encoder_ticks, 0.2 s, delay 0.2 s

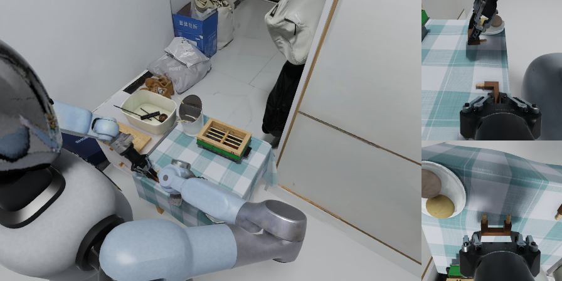R joints 1 53 -71 116 -71 4 -70, 421 -50 44, 53 9 -84, -17 98 0, 62. L joints -4 -26 76 -100 -37 2 32, 341 119 13, 2 -67 -74, -100 -2 0, 12. Camera -26 -387 1001, 53 33 -78, 52 -86 0
2058,2649,1245,3366,1243,2097,1257,62,2005,1749,2914,911,1630,2071,2413,12

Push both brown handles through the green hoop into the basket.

2113,2662,1294,3313,1311,2153,1274,21,2004,1749,2914,911,1630,2071,2413,0
